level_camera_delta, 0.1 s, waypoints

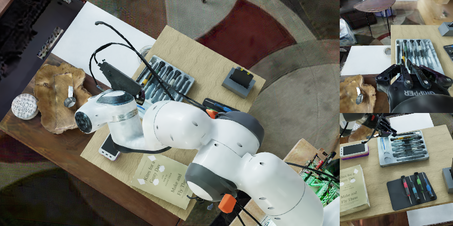R -110 1358 433, 41 72 57, 82 -1 -58, 17. Camera 1643, 0 97 24, 100 0 0

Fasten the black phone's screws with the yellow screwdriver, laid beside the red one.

R497511497501497500499
